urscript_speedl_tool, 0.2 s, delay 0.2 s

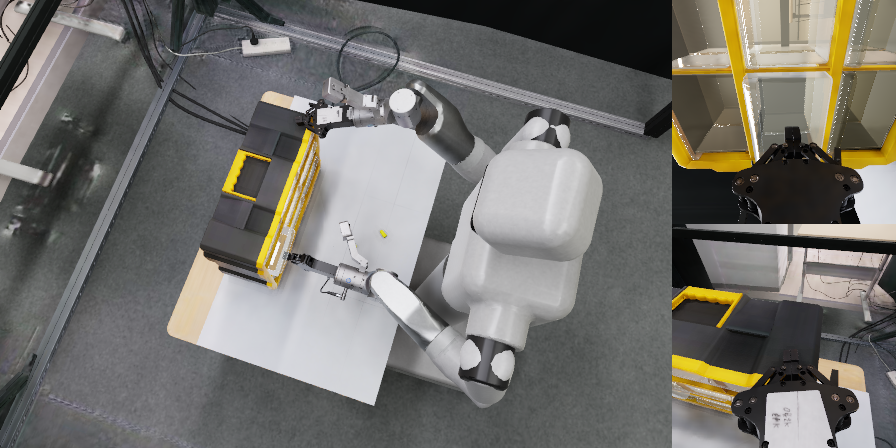R -88 1113 584, -95 31 6, 5 -1 100, 0. L -130 1281 294, -95 0 32, 0 100 0, 0. Camera 1438, 0 96 28, 100 0 0

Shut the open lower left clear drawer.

speedl(in_tool([-0.001, 0.000, -0.003, 0.00, 0.00, 0.00]), a=5) # right
rq_move(255) # right
speedl(in_tool([0.000, -0.001, 0.041, -0.01, -0.02, -0.01]), a=5) # left
rq_move(255) # left
